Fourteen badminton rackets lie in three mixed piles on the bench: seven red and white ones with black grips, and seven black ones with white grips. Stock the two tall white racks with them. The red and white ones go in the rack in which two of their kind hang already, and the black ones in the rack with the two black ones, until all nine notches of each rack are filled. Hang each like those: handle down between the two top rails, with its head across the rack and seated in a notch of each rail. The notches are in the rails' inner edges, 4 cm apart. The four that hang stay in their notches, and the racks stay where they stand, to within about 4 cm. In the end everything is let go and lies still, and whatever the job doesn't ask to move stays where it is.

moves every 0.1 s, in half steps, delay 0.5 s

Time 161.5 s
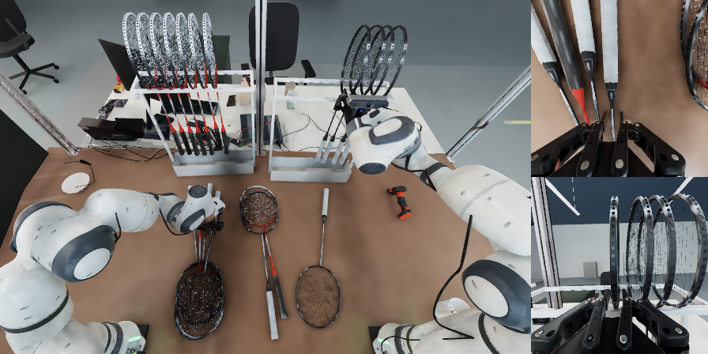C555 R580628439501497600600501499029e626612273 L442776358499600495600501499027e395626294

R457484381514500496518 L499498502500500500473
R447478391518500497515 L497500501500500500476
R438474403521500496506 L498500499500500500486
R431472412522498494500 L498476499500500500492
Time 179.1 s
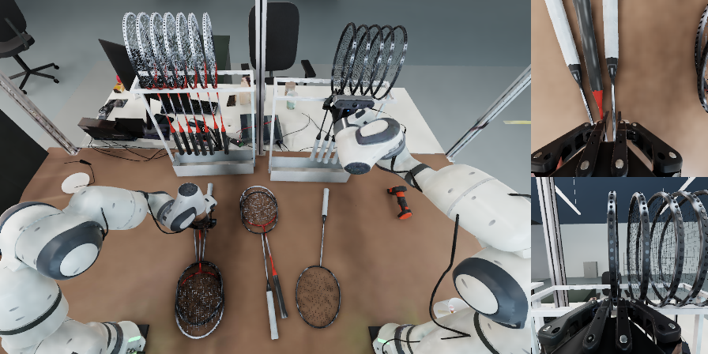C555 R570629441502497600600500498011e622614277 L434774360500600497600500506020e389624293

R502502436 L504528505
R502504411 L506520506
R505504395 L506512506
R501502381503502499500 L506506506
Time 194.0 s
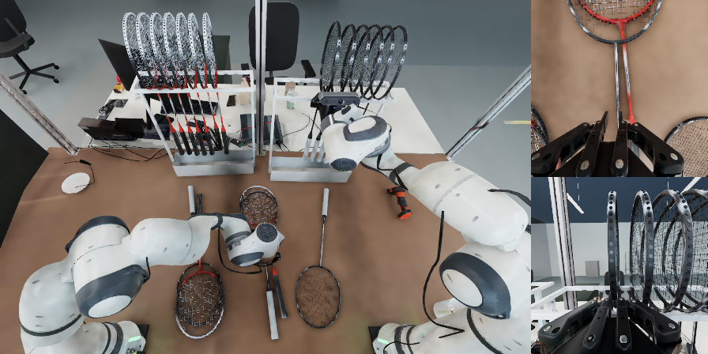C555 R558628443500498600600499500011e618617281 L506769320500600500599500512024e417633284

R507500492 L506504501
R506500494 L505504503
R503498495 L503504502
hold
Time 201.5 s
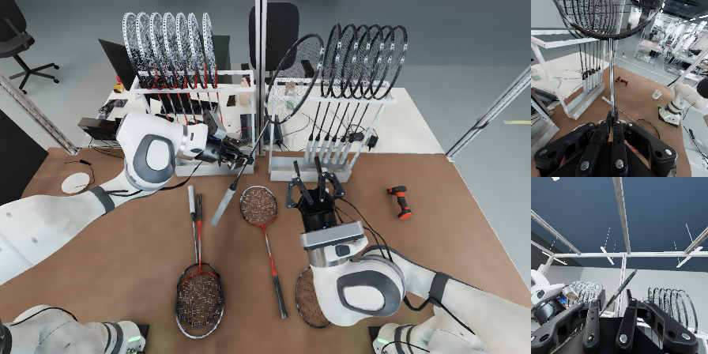C555 R525602334477447582597487519047e646611228 L493642368583553519535478409008e378608254

R466456508499494495500 L560410500567528467493
R465458529499496495500 L562422492571524469493
R471468543 L561438482569520472493
R475478552497502494500 L562448473565516475493
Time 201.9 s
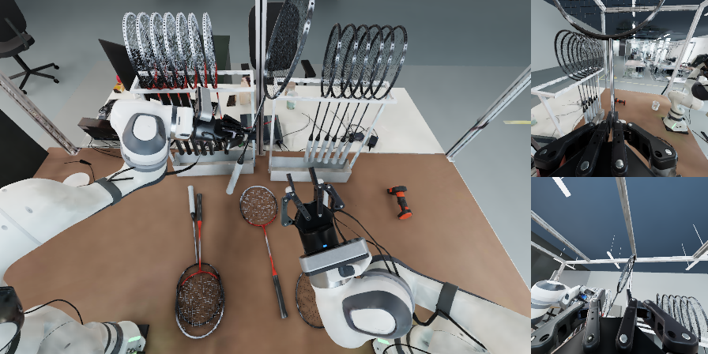C555 R520597323471445578596486526047e649612226 L496624377594530516517497402008e380609261

R481488549497502494500 L552458470553514480493
R486492545499502495500 L543462469542510483493
R493498533 L528464475527508485493
R497504526 L519464479516506488493
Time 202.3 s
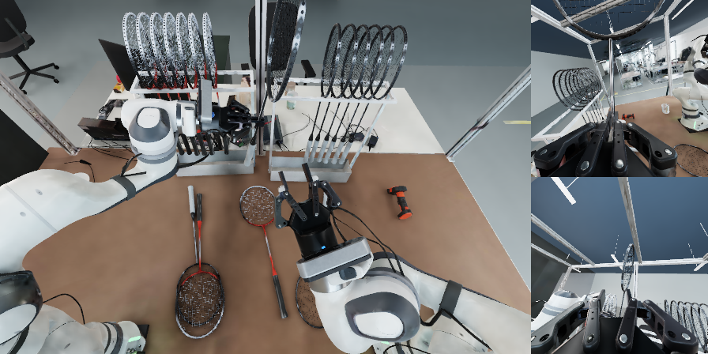C555 R515589320467444576594486531047e649612227 L503615380598513512508529404008e383611267

R501506519 L514464480510506490493
R503508515 L512464479506506490493
R504508516 L512464479506506490493
R504508516 L512466479503506490493
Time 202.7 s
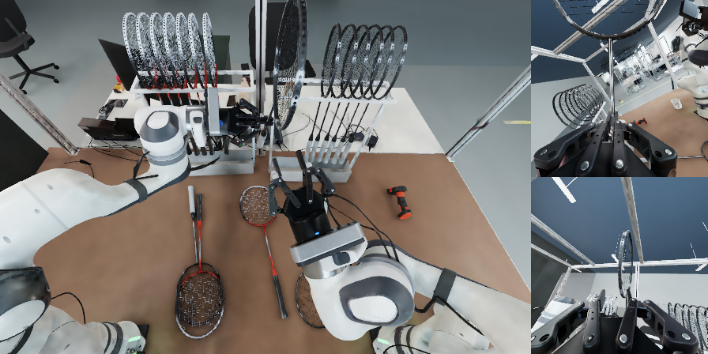C555 R512586325466444576594485531047e645610230 L509614378599504510506551414008e385612269

R504506514 L511472481502504492493
R504504509 L507482488503504495493
L502490492
L499498497
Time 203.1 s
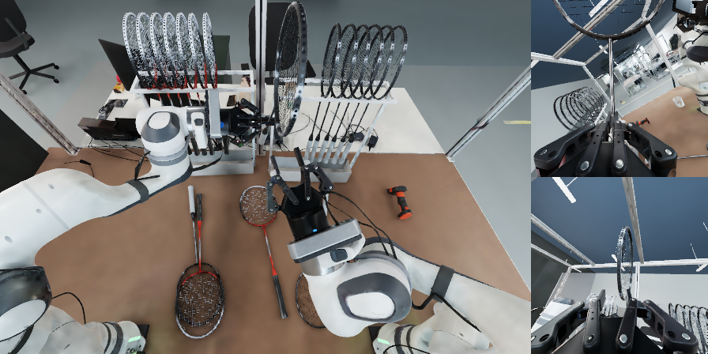C555 R511585326466444576594485531047e645610231 L510614378600503509506555416008e385612269

hold
hold
hold
hold
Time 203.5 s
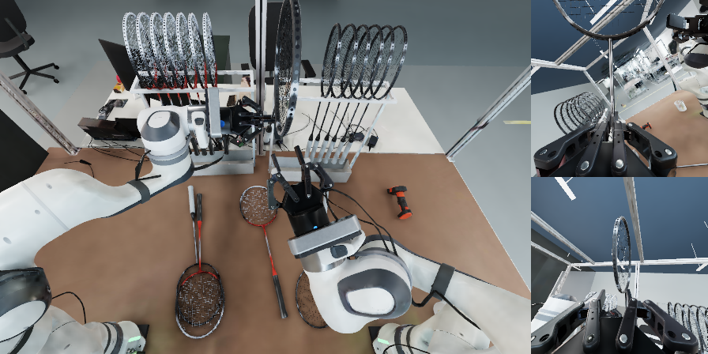C555 R512586328466446577594484531047e644610231 L511610376600499507506556417008e385612269

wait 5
R498494508497510505500
R494490515497518510500
R489484528495530518500
R483486538494540522500
R477482556493540524500
R474480570492540523500
R480478576493530517500
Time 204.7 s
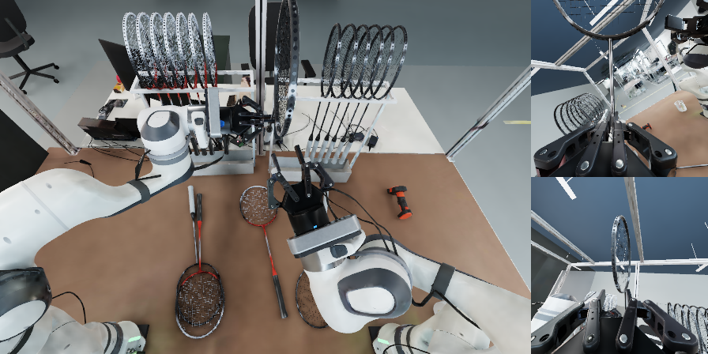C555 R512586328467445577594484529047e643610232 L511610376600499507506556417008e385612269

R486478573491522511500
R495488550493514508500
R501494526494510506500
R502502508495508504460
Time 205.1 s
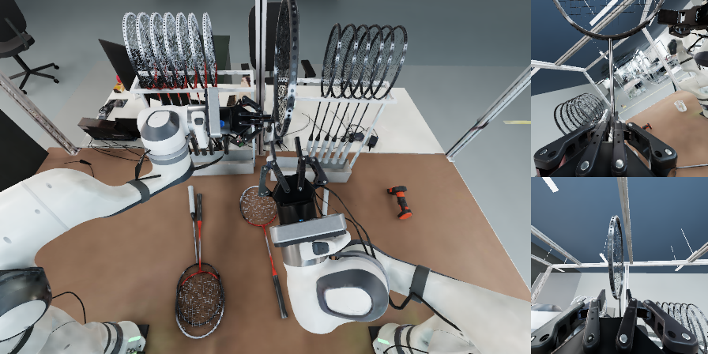C555 R511581332484443581599493515047e635609237 L511610376600499507506556417008e385612269

R504508500495506504460
R505512499495506504460
R505512499495506504467
R504512498496506502478
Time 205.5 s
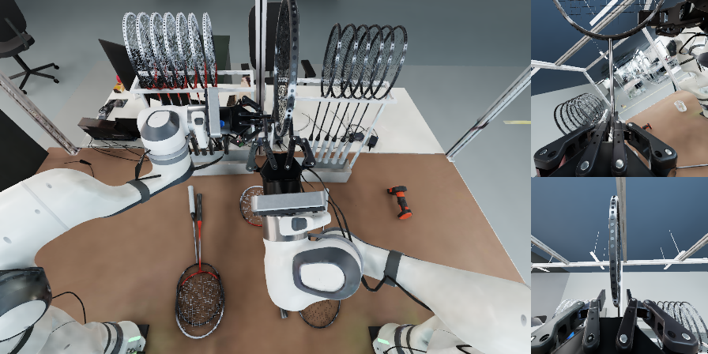C555 R508577341493444582600498506047e626608244 L511610376600499507506556417008e385612269

R503508499497504501488
R502506501497502501490 L496498500499498502527
R502504501499502502490 L493496500500498500526
R511482497502502501490 L469496498500498500525
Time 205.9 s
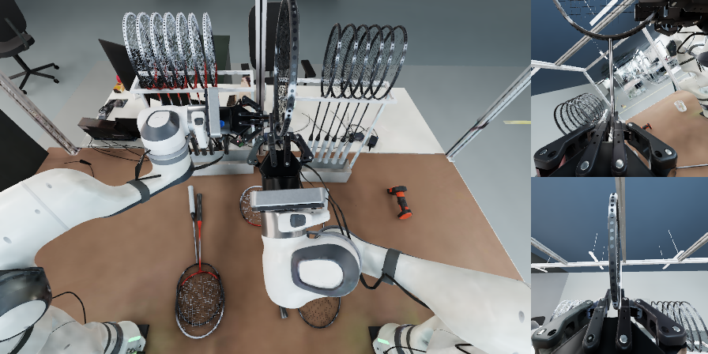C555 R508577342495444583600499505018e626608245 L511610376600499507506556417008e385612269

R522456490509502500490 L446496497500498500516
R541416480513502501490 L405510492494496503506
R558384471521502500490 L372526487487496506500
R574356471525502500490 L373566485469490517500
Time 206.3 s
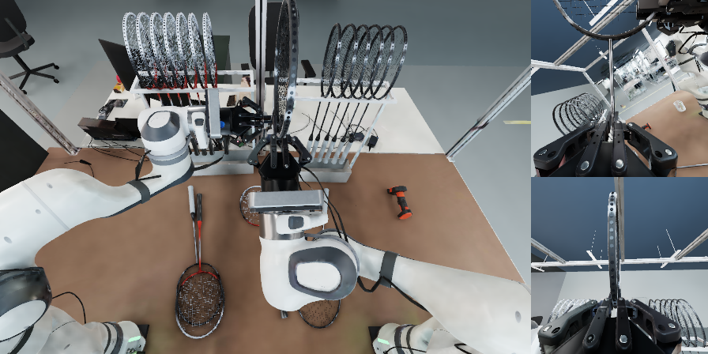C555 R509578342497446584600499504011e625608245 L511610376600499506506556417014e385612269

R581340475529500498490 L385600483455486527500
R572344507525498496490 L416628482443484534500
R564354537524498495490 L438638483438482536500
R544382571517498494490 L453634489441480535500
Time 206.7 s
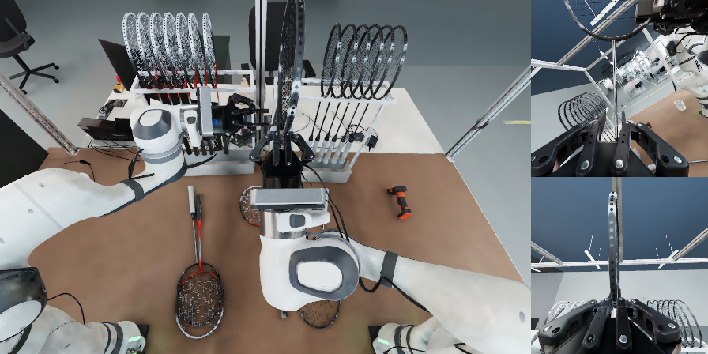C555 R511573341499444583600501501011e626608245 L504610378600499507507556417035e383611267

R526406596514498492490 L460626498443478534500
R506438591509496492490 L468598500456480528500
R491456580507494492490 L472574500464482523500
R481472549506492494490 L482542499478486515500
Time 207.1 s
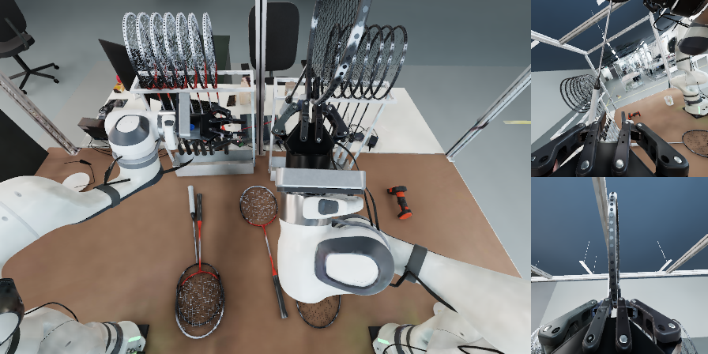C555 R523552339504436577600504498011e630608241 L488623378599512512506539408034e378609261

R480480523505492496490 L488522500488490509500
R483482506506492497490 L494508499493492508500
R487484499507492495490 L494504499496494507500
R489484496507492495490 L494504499499494506500
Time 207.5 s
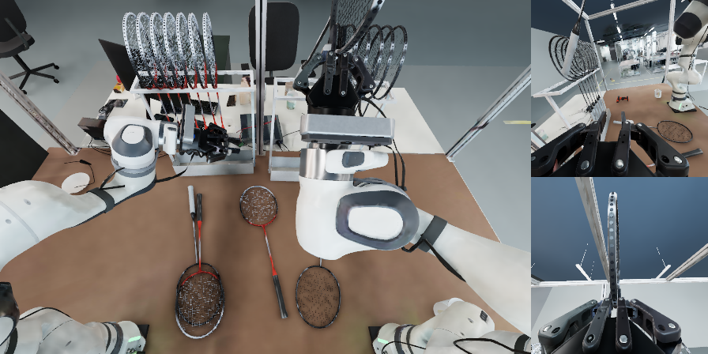C555 R530540352505433574600503496011e630608244 L483641378594530513509514401034e377609259

R490486494507492495490 L496502500499494506500
R494488499505494496490 L497502498500494504500
R499494502503494499490 L498500496
R502498501 L498502496
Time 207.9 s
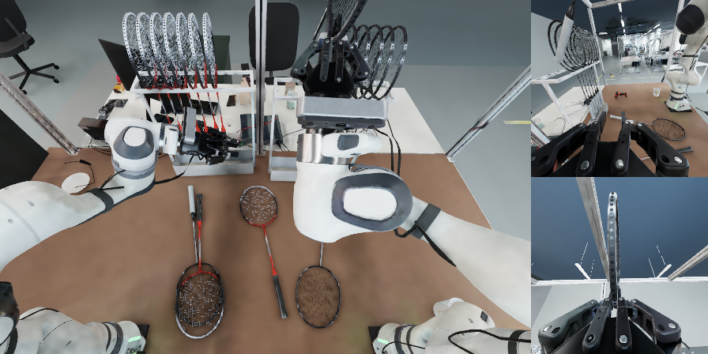C555 R529539357505434575600503496011e627608248 L481645378593534513511508401034e377609259

R503500499
hold
hold
R504500498
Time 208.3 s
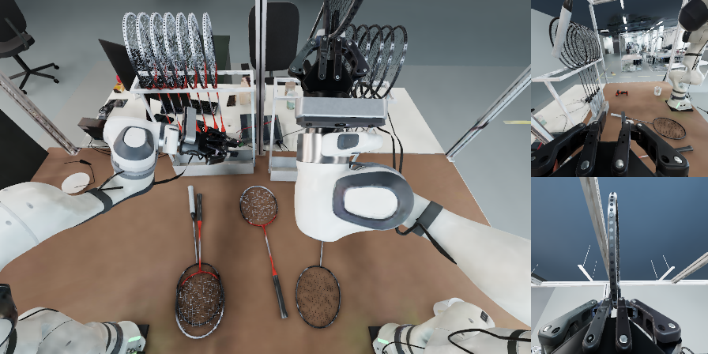C555 R527537356502432573600501498011e627608248 L481645378592536515513508401034e377608258

R504500498
hold
hold
hold
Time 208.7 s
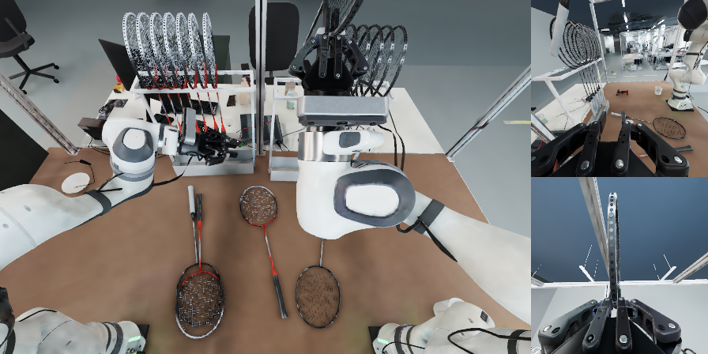C555 R527537356501431573600501500011e627608248 L480645377592536516514508401034e376608257

R502504501
R502504501
R501524514 L496520502491496504486
R503542527498500499490 L490540501483494509486
R506564550494500499490 L479578500469486517489
R508576567494500499490 L470608499459480523500
R512578588489500499490 L464632498450476527500
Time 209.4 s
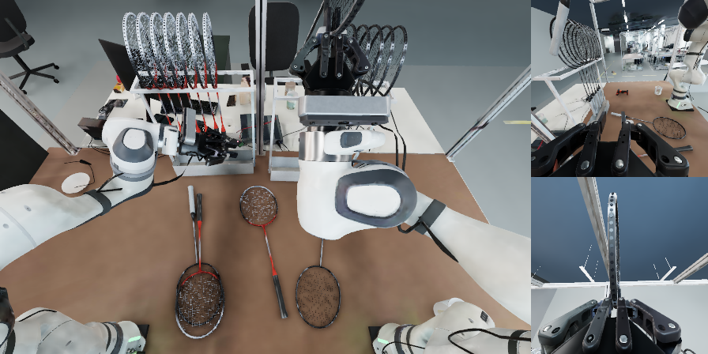C555 R527536356501431573600501500011e627608248 L480645377592536516514508401034e376608257

R512576604485500498490 L461646496446472529500
R516568622481500501490 L457652494445470531500
R518562634476500502490 L456654493444468533500
R517560643473500503490 L450654490446464534500
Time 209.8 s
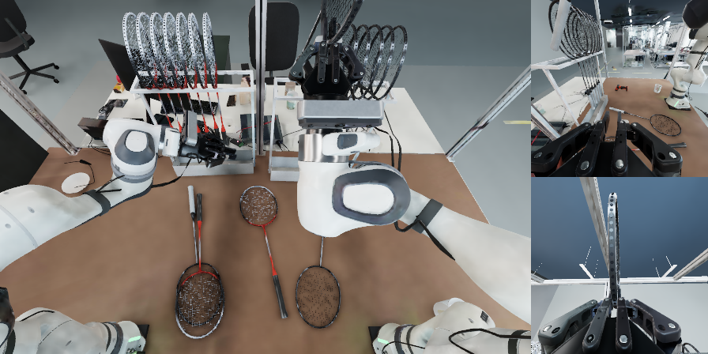C555 R528543361500433574600501500011e628608248 L478652377589543515517500402020e376608257

R514556649472502505490 L447654488448462535500
R511558647470502504490 L444656484451462537500
R509564646469500505490 L440656480453460538500
R508574638470500504490 L438656476455460539500
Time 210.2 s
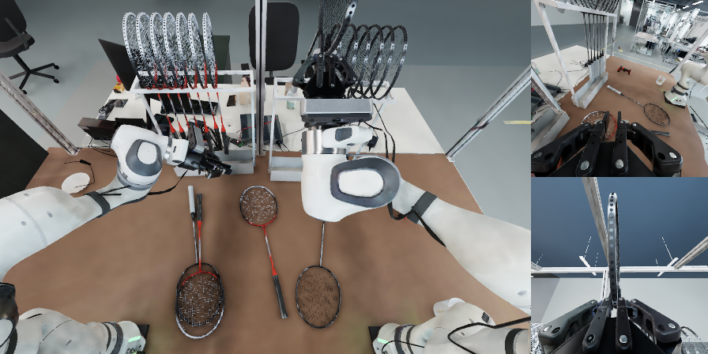C555 R532555376499439579600499500011e627608252 L472673376579561513532478408020e377609259

R510580632470502504490 L436654475457458540500
R510590623468502503490 L433646476460456542500
R510596616469502501490 L435638477463454541500
R510600607470502499490 L434622478464452539500
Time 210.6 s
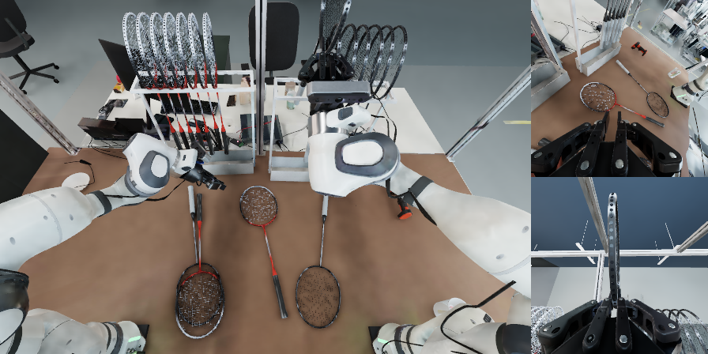C555 R537565397499451587600499500011e624609259 L463696373563577508554464424020e379609263

R511604601470502499490 L434610478467450538500
R510606591471502498490 L432594482469448538500
R508606583471502498490 L429580483469446538500
R504604569474502497490 L427572479469446538500
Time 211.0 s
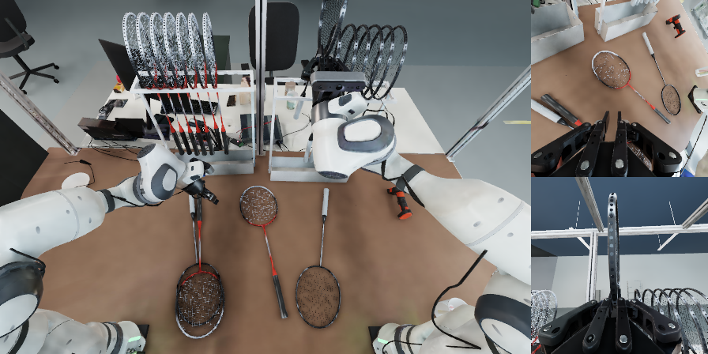C555 R542579416500465594600501501011e620611267 L452719369543590501576464446020e380611268

R501600558476500498490 L428568477469444538500
R498596547479500497490 L438586476472450533500
R498594540480500498490 L449606473476454530500
R497586530484502496490 L466622471480468523500
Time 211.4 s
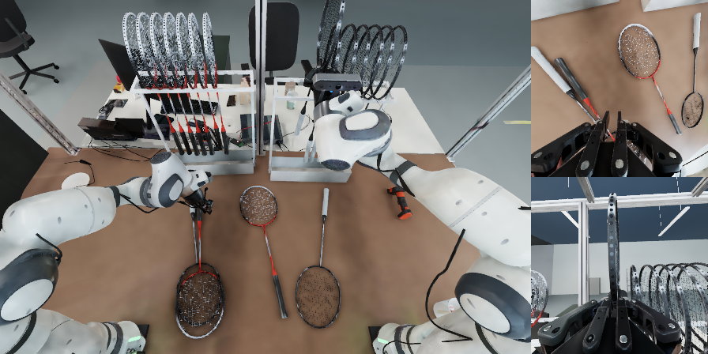C555 R547597430500480598600502500011e618614274 L442735365525597495593475474020e382613274

R495580520488502498490 L478632469486478517500
R493568512492502498490 L491616479491488511500
R491556508494502499490 L497596485496494507500
R491534504 L499560495
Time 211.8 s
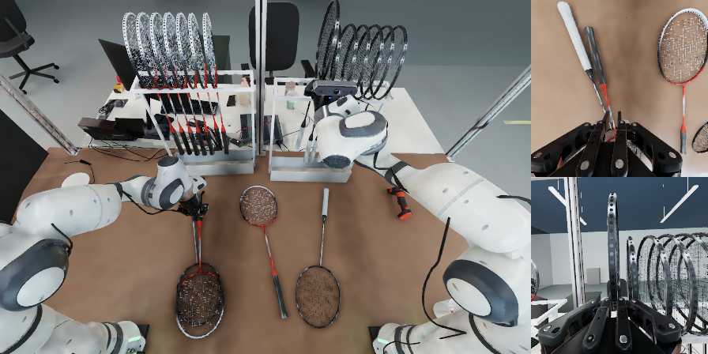C555 R550613438500491600600502500011e617616279 L431746362510599487599490504020e383615279

R492518502 L500530500
R490506501 L498512503
R490502501 L500502504
R490502501 L500502504
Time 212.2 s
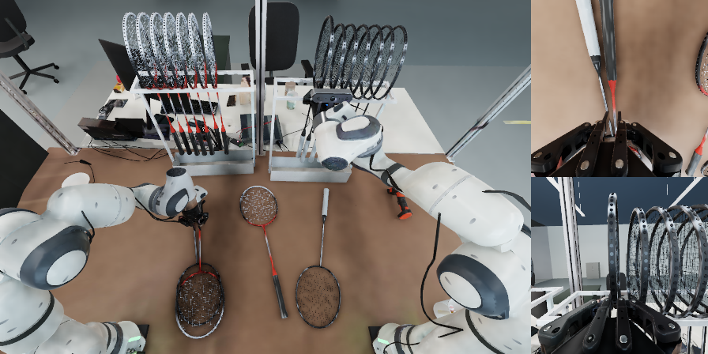C555 R551624441500497600600500500011e616617281 L428763357505598480599499516020e386620288

R490502501 L498502503
R490502501 L498502503
R490500501 L498502503
R492498502
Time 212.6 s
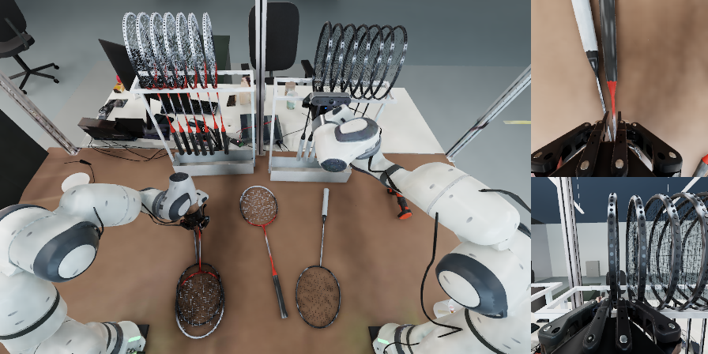C555 R551627441500498600600500500011e616618282 L428769356504598479599499517020e388622291

R495496501
R498494503
R501496503
R501496503
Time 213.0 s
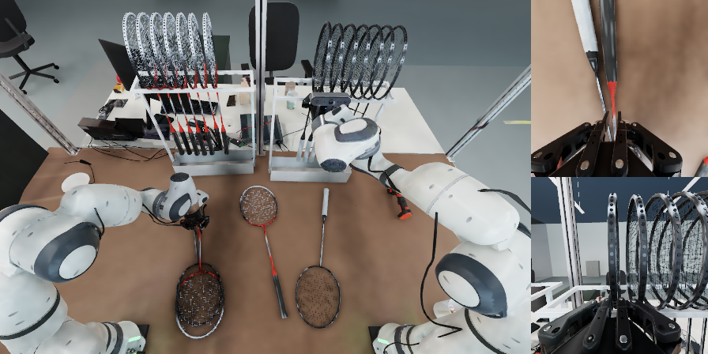C555 R551628441500499600600500500011e616618282 L428769356503598479599500517020e388622291

R501498503
hold
hold
hold
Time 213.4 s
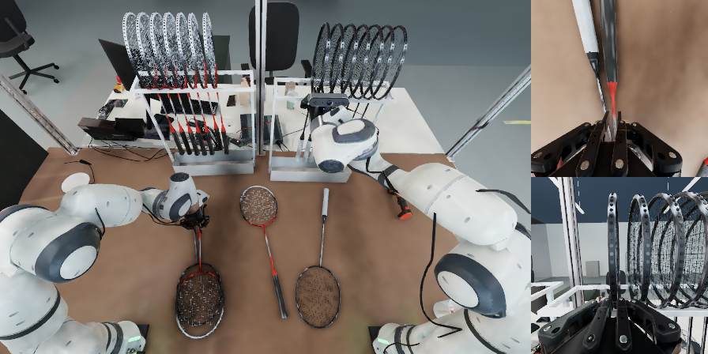C555 R550628441501498600600500499010e616618282 L427769356503598480599500517020e389622291

hold
hold
hold
hold
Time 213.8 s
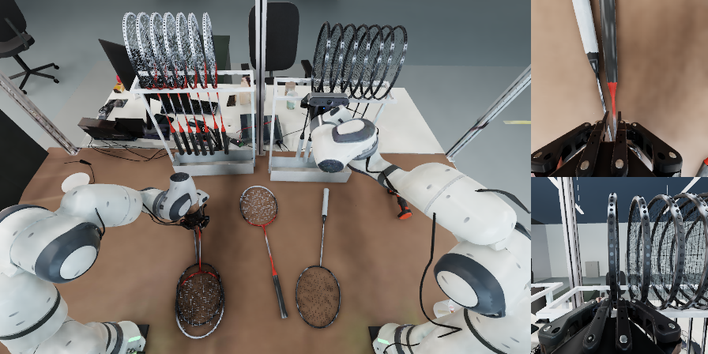C555 R550627441501498600600500499010e616618282 L427769357503598480599500517020e389623291

hold
L500512496
L500524493
L499534490500498500500
L500540488
L501532489
L500520491
L502508492
L503500495
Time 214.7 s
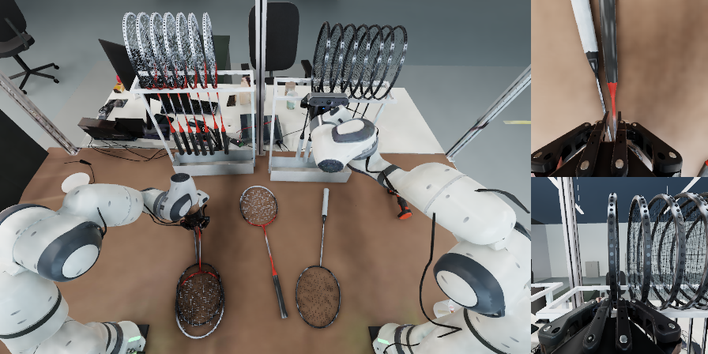C555 R550627441501498600600500499010e615618282 L427770356503598479599501517020e389623292

L503496495
L503496495
L504496493
L502496492
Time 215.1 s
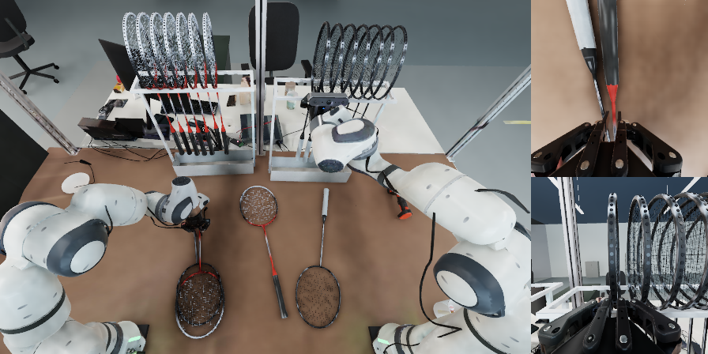C555 R550627441501498600600500499010e615618282 L427775356503598479598501517020e390625294

L500496493
L497496494
L496494495
L497494498
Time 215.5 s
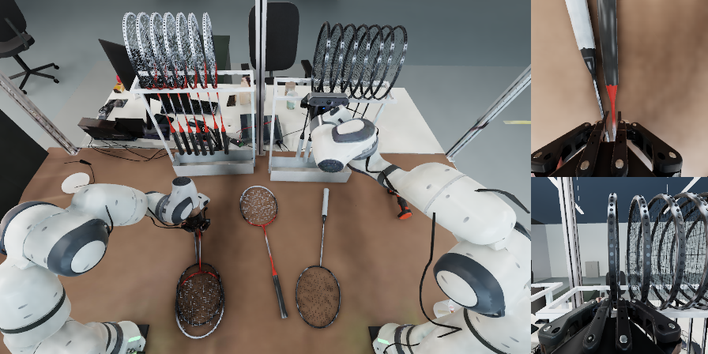C555 R550627441501498600600500499010e615618282 L427775356503598479598501517020e390625294

L498494499
L497496501
hold
hold
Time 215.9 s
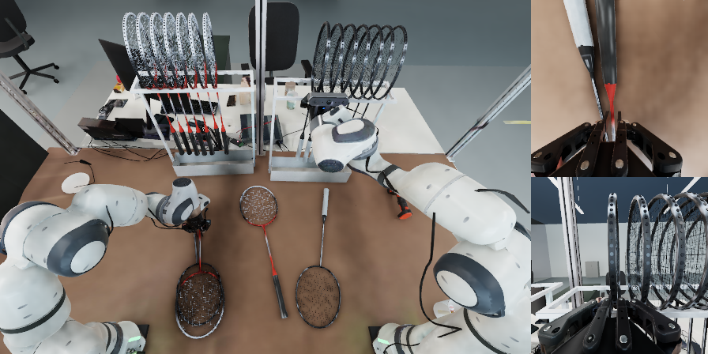C555 R550627441501498600600500499010e615618282 L428776355503598480598501517020e390625294

hold
hold
hold
hold
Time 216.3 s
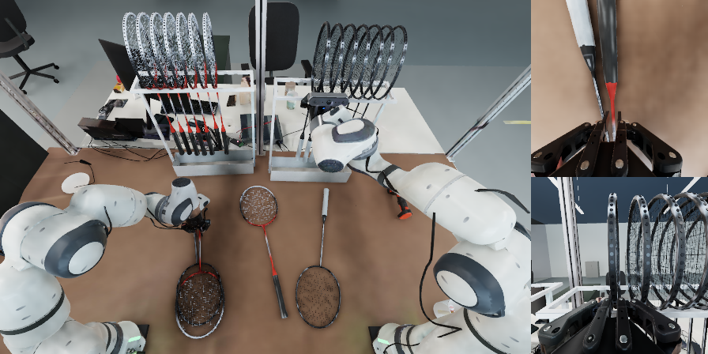C555 R550627441501498600600500499010e615618282 L427775355503598480598501518020e390625294

R500500500500498500518 L501508498
R500500500500498500518 L501514498
R499500481500498500518 L502518497
R499500461500498500508 L501524498
R498502423 L503528499
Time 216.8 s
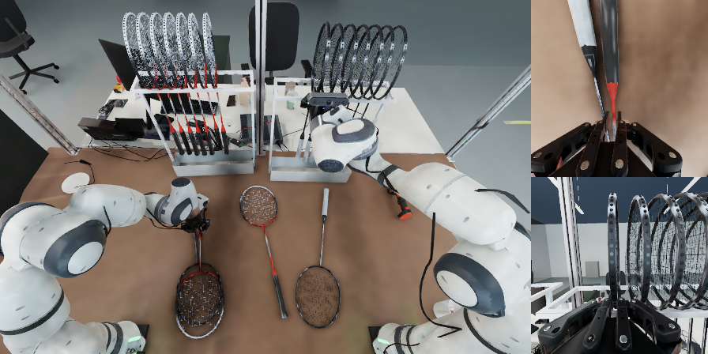C555 R550627441501498600600500499010e615618282 L427775355503598480598501518020e390625294

R500506387 L502532501
R498506358490504513500 L503528502
R500504343481508521500 L502522504
R500506371469512533500 L503518506
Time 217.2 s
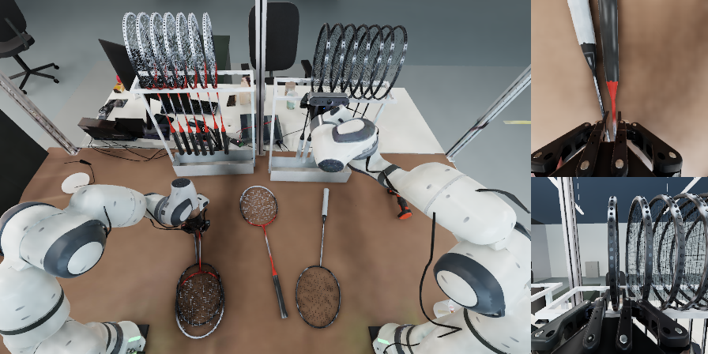C555 R550627441501497600600500499029e616618281 L427775354503598480598501518020e390625294

R502508404460516537500 L503514506
R501510441457516540506 L503514506500498500480
R496514463455514539506 L503514506500498500480
R486514476454512540505 L503512506500498500483
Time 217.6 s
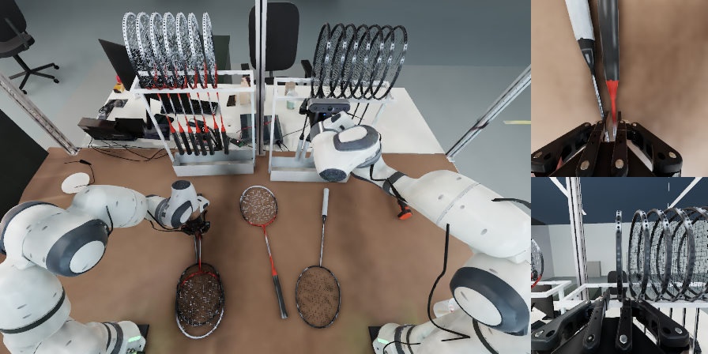C555 R547626430499499600600502501029e619614274 L427777353503598480598501518020e390625294

R477508480454510540500 L503510506500500500493
R470504480453508542500 L503486506500500500493
R464504479453506542500 L503462506500500500493
R458506481453504542500 L506416506498498499493
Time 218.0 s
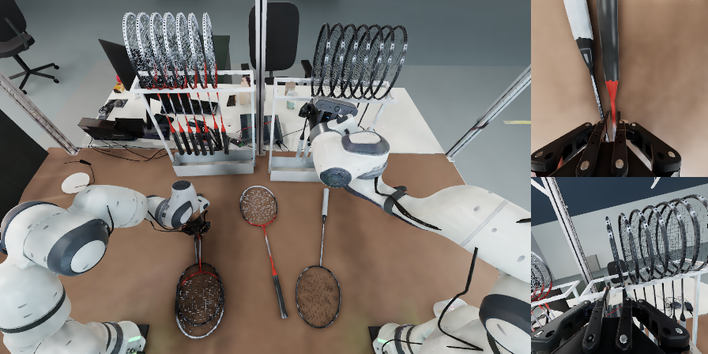C555 R546624417503517598597523493032e622611265 L427778353503598480598501518013e390626295

R454508480453500542500 L505370503499498497493
R450508478452498544500 L512326502497492494493
R449506476454496545500 L518300501497488489493
R450502474454494545500 L531292499494480483493
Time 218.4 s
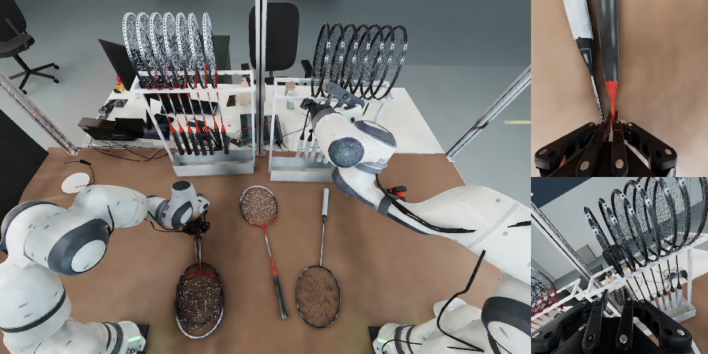C555 R545624413501539592589542481035e622610265 L427778353503598480598500518008e390625294

R454500471455492546500 L543298497492476477493
R455498470457490547500 L554308499491472472493
R454496467459488548500 L561316502491470467493
R455494463459486548500 L564318504489470464493
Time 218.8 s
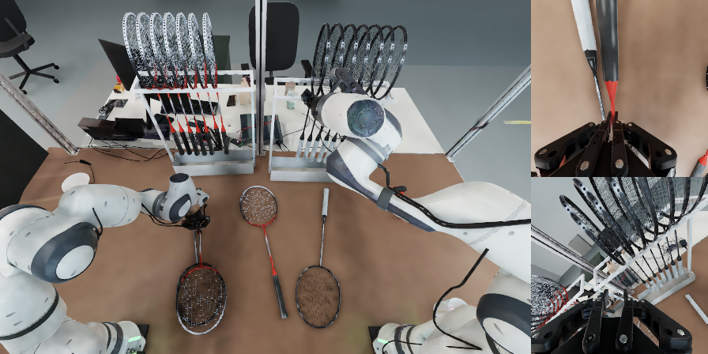C555 R540623410490557581576557469035e621611266 L429765357506598481598498520008e387621289

R454492460460486551500 L564318504486470460493
R454490455460484551500 L563314506483472453493
R457488450462482550500 L561312507481474448493
R460484445462478550500 L558312508481478441493
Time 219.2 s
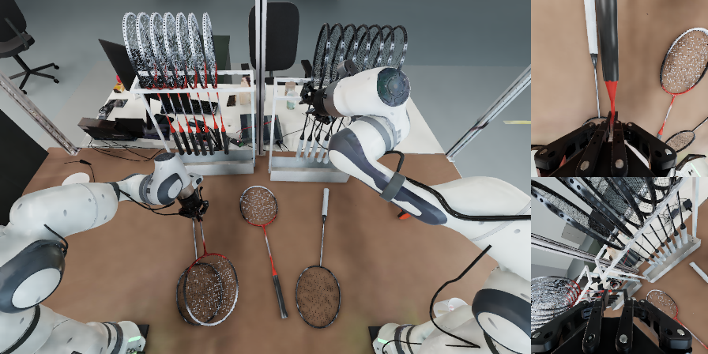C555 R534621406471568568561567459035e621611267 L436737360520596481594487533008e382614276

R463478440464478551500 L553312507479482435493
R467474433464476551500 L552314509479486433493
R472472429466476552500 L551314511481490429493
R476470422466474552500 L557314514482492430493
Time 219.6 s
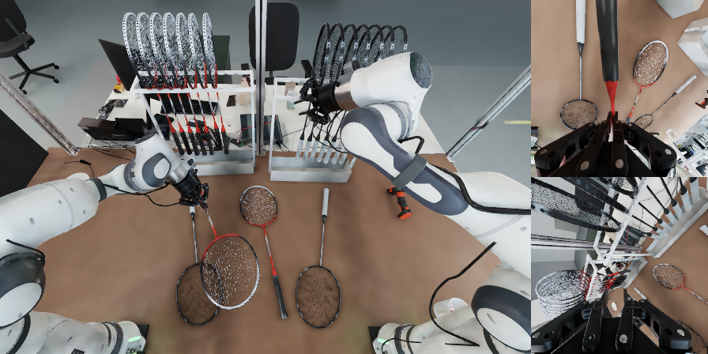C555 R529619401449568553545573449035e622611268 L446713363543589482582471549008e379611269

R479470419468476553500 L563312515484492431493
R482466414468476553500 L573314517486494432493
R487462410468476556500 L581318519487496435493
R490456404468478556500 L589324521486496439493
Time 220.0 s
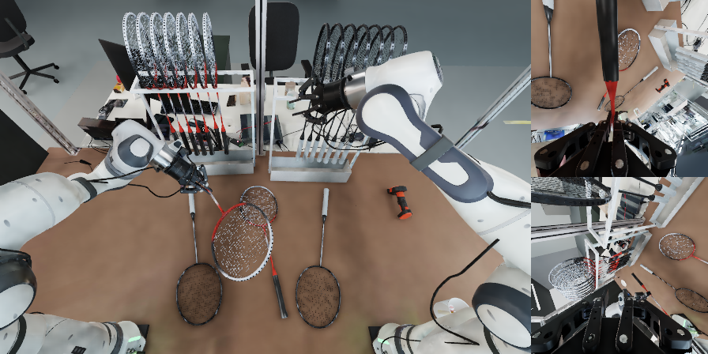C555 R523614395428559536530574440035e623611268 L454688366570569481562454563008e376610267

R494452402468480556500 L596328525484498443493
R475452403469480554500 L605330526484498447493
R454452403470482552500 L611332524484500447493
R430464421477486540500 L605342526487500451493
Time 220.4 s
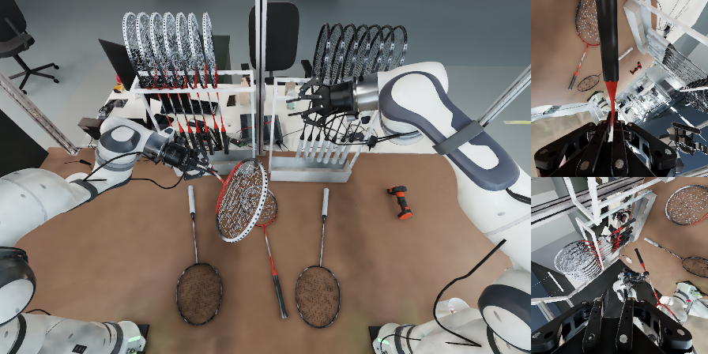C555 R518608386411541520517570431035e625610266 L463663370590540483539443572008e375610267

R409478437483488530500 L597352528488498456493
R414490460489492519500 L577380526492498466493
R428496482493498512500 L562400521493498473493
R453498498495500509500 L539430513497500482493
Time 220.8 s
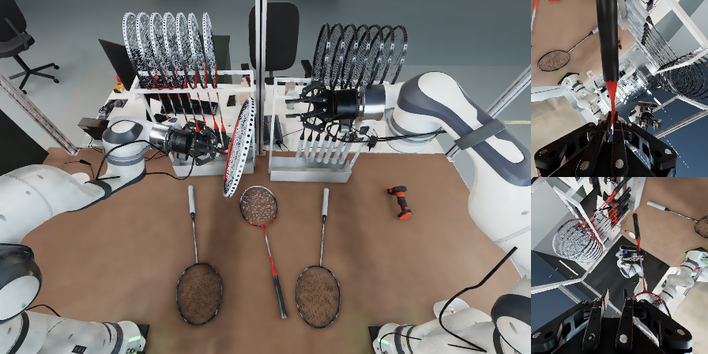C555 R515600375402517507505562422035e627609262 L476640374598511486518441578008e377611270

R474494506496502507500 L523450508500500488493
R486490508498502508500 L514464503502500492493
R489490507498502508500 L511468501501500494493
R490490506498500508500 L510468499501502494493
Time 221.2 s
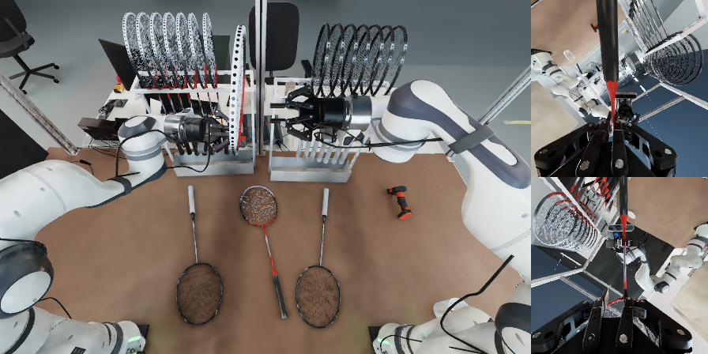C555 R504597366400504500502557418035e627609261 L489623378599491488505444583008e379613275

R488492505497500505500 L511468497501502494493
R489496503 L509474496
R492498502 L506484497
R495498501 L503494499
